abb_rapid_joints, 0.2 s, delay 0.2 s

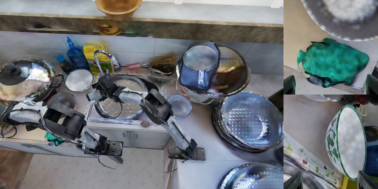R joints 58 136 100 5 -11 -75, 318 336 100, 28 82 -50, 51 32 80, 62. L joints 80 94 74 -65 11 59, 88 532 133, 21 6 -98, 34 -94 1, 80. Camera -142 9 916, 49 3 -87, 7 -100 0
T_ROB_R: MoveAbsJ [57.9,135.9,100.2,4.7,-11.2,-74.7], vmax, fine, tool0;
T_ROB_R: g_MoveTo 62.3;
T_ROB_L: MoveAbsJ [80.0,93.7,74.2,-64.7,11.5,59.0], vmax, fine, tool0;
T_ROB_L: g_MoveTo 80.1;

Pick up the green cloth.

T_ROB_R: MoveAbsJ [57.5,136.7,102.4,4.4,-12.3,-75.0], vmax, fine, tool0;
T_ROB_R: g_MoveTo 61.4;
T_ROB_L: MoveAbsJ [80.0,93.7,74.1,-64.7,11.7,59.0], vmax, fine, tool0;
T_ROB_L: g_MoveTo 78.9;
